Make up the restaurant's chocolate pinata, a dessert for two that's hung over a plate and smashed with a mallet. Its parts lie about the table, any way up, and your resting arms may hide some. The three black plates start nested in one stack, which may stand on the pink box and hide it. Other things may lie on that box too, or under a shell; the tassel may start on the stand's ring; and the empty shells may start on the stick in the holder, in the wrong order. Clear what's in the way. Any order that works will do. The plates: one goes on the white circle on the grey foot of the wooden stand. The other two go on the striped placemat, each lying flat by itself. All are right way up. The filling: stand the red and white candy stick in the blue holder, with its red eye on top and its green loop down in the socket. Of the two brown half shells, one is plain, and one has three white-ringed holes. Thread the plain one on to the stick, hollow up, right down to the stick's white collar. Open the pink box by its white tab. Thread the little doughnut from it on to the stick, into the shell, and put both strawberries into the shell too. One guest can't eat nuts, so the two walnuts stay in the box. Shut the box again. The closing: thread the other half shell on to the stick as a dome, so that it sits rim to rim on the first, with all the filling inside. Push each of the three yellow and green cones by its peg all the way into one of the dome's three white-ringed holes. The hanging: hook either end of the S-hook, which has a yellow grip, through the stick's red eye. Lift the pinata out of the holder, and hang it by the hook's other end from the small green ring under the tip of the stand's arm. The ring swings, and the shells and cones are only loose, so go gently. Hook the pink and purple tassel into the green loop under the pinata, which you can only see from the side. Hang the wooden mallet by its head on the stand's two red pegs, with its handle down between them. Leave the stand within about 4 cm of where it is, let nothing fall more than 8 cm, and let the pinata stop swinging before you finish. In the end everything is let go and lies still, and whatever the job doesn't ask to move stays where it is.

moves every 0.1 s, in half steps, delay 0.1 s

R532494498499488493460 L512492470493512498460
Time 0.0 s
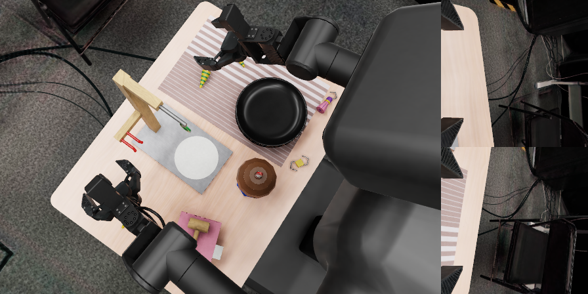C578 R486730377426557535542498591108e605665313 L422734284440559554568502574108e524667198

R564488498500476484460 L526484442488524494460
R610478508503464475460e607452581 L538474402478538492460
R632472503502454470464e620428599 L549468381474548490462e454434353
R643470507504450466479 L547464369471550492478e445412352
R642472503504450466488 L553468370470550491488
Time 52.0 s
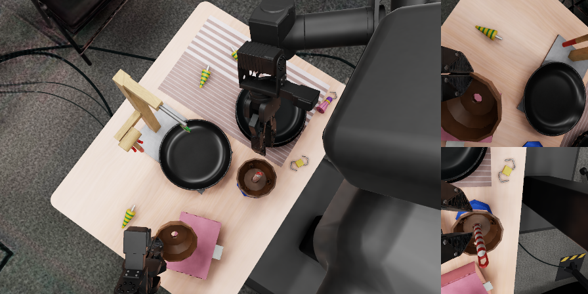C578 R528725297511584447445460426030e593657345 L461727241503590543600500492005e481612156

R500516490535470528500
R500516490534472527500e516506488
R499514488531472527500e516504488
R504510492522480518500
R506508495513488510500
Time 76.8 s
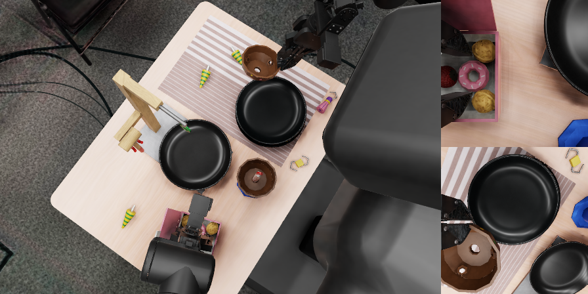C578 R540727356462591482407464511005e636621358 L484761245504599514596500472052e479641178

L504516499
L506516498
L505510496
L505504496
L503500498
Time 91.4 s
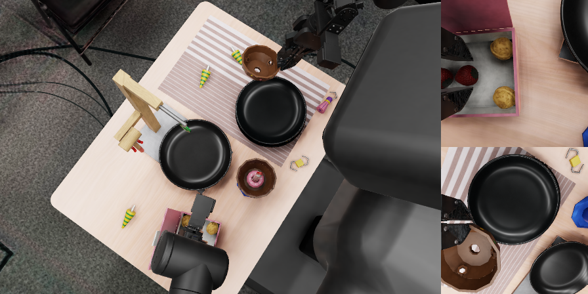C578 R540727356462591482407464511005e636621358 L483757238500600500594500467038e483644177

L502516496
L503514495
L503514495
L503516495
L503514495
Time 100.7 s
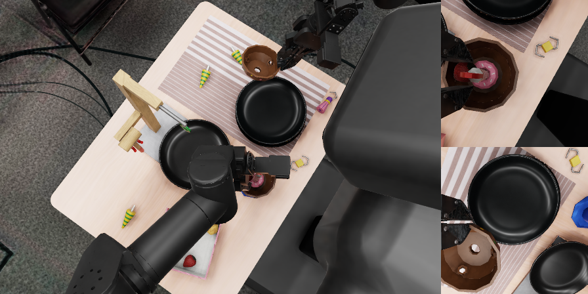C578 R540727356462591482407464511005e636621358 L520741282524597498493500400034e464638220

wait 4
L496484498500500500506
L492468499500500500507
L478456494500494500505
L470454488501488502500
L455482456501468502500
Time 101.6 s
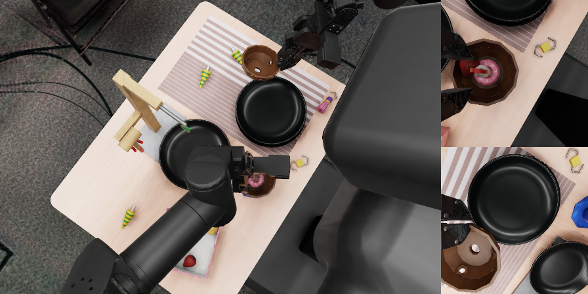C578 R540727356462591482407464511005e636621358 L518735281525597498495500400040e462636216

L447510429502452499500
L444530406498444497500
L446530405499444498500
L446530405499444498500
L448530404499444498500
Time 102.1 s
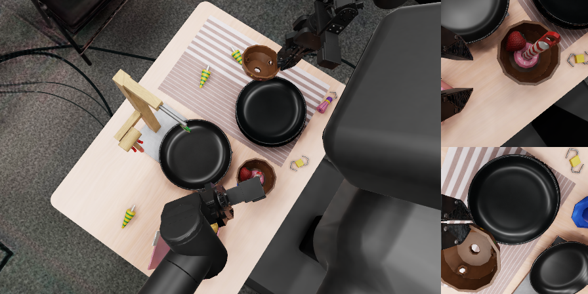C578 R540727356462591482407464511005e636621358 L504739263523597510538501407040e464631190

L446530408499444498500
L444530406499444498500
L440532407499444498500
L439532406497444500500
L441530409498446501500
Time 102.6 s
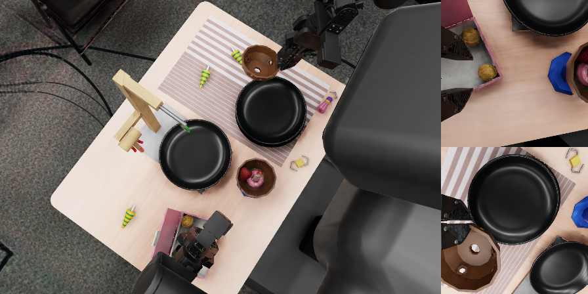C578 R540727356462591482407464511005e636621358 L490746240517596521578500438040e472624170

L445528414500448500500e528474458
L459520435499464498500
L473514455498478501500
L488506484500490500500
L495502491
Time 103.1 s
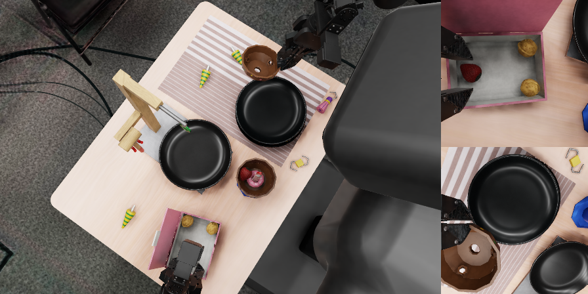C578 R540727356462591482407464511005e636621358 L480751225509596525594500466040e476619162

hold
hold
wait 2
L497506500
L498512501
L501512504
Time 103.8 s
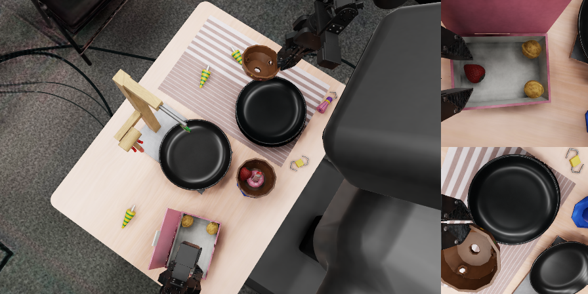C578 R540727356462591482407464511005e636621358 L480752224509596525594499467040e476619162

L504512505
L504514505
L502512503
L502512503
L502514503
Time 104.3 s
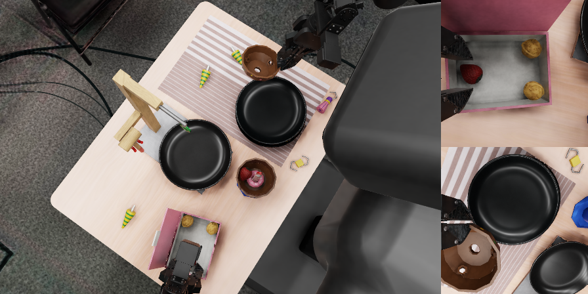C578 R540727356462591482407464511005e636621358 L480755225509596525594499467040e476621163

L505512503
L502512503
L504514505
L504512505
L505512503
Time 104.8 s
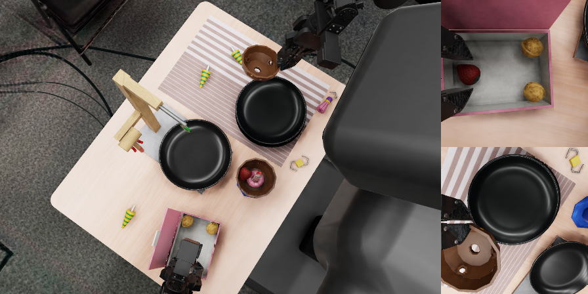C578 R540727356462591482407464511005e636621358 L480758226509596525594499467040e476624165

L502514503
L502512503
L502512503
L504514505
L505512503
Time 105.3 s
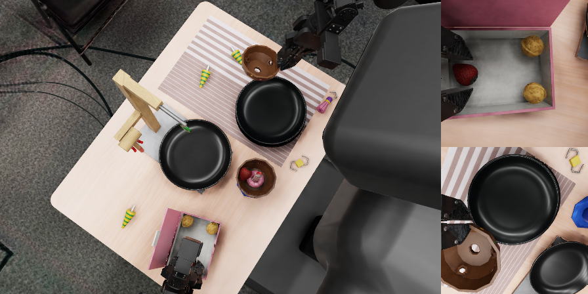C578 R540727356462591482407464511005e636621358 L480761226509596525594499467040e476626166

L503506500
hold
hold
hold
L501500502501500502476
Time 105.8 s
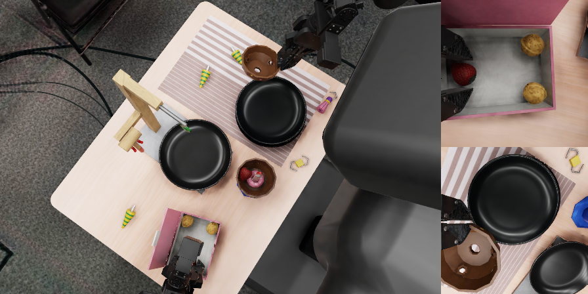C578 R540727356462591482407464511005e636621358 L480762227509596525594499467040e476627167

L501500502501500502476
L503500500500500500482
L503500500500500500490
L503500500500500500491
L503500500500500500491
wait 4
L503476500
L503454500
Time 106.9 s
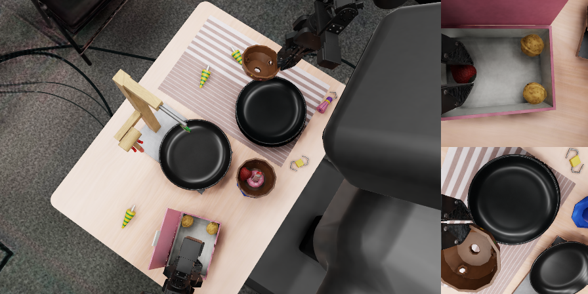C578 R540727356462591482407464511005e636621358 L481761227509596525594500467027e476626166

L503428510500496500490
L509414521500492500490
L538416554501480502490
L562426576501468502490
L584432591504464499490
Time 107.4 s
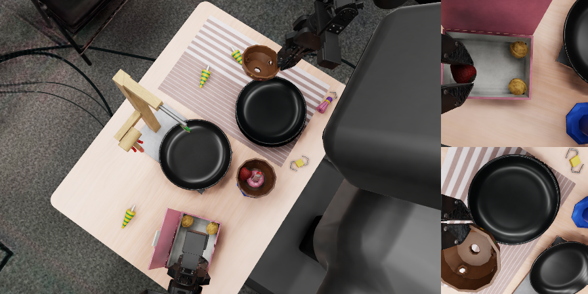C578 R540727356462591482407464511005e636621358 L487744232505597524598500479027e476620163

L586440590502464499490
L590458592502464499490
L589474598503464500490
L598490593500462497490e563618555
L600498595500460497490e584618559
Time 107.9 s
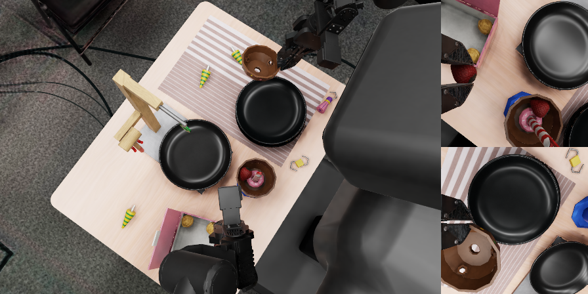C578 R540727356462591482407464511005e636621358 L508733254495597525599502514027e480637173

L599502588501462494490
L593502583499464496490
L564502559499474498490
L548502536500484497490
L515504513500492500490
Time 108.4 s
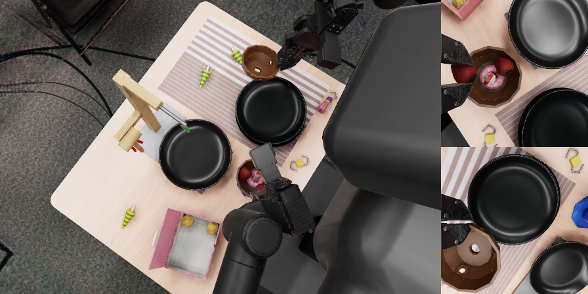C578 R540727356462591482407464511005e636621358 L528732273490597522591500541027e498658187

L507502505
hold
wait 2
L497518505
L495536509
L493538508
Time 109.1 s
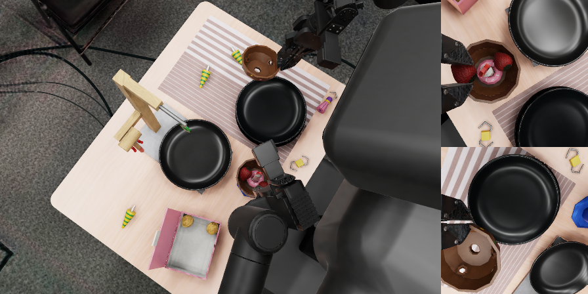C578 R540727356462591482407464511005e636621358 L530735275489597522590500543027e501660188

L491532507
L492522506
L495514504
L498506504
L500502503
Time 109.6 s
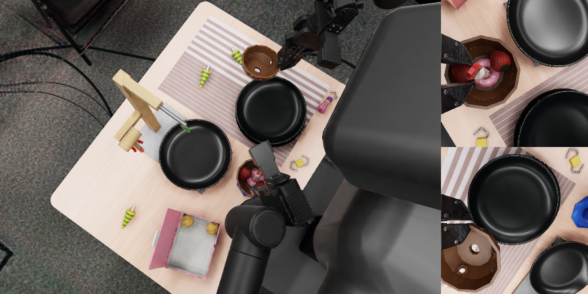C578 R540727356462591482407464511005e636621358 L529741276489597522590500544027e501661190

hold
hold
hold
L498500501500500500514
L498500501500500500509
L498500501500500500506
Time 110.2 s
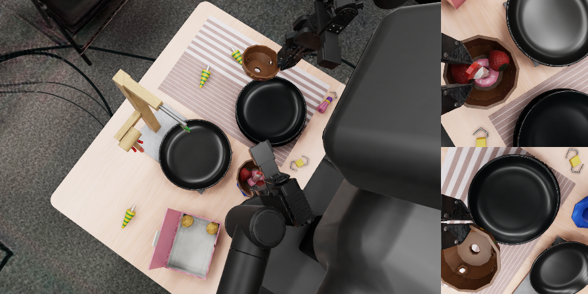C578 R540727356462591482407464511005e636621358 L529741276489597522590500544031e501661190

hold
hold
hold
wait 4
L502482496500500500493
L504464492500500500493
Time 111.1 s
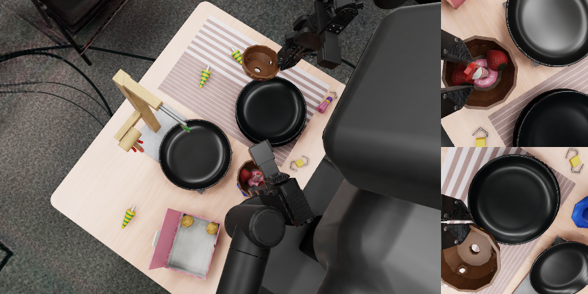C578 R540727356462591482407464511005e636621358 L529741276489597522590500544034e500660190

L491450482501506502494
L477444470500510503500
L428452457499522511500
L391464448501532517500
L369470443500534520500
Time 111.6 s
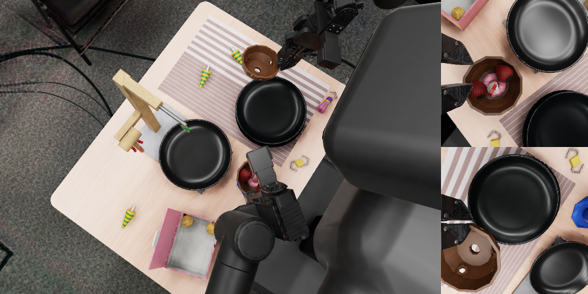C578 R540727356462591482407464511005e636621358 L521730269489597523595503532028e493654184

L369468443499534518500e432418446
L369466443500534520500e444410445
L370466441500534520500
L372466440498536520500
L372466440498536520500
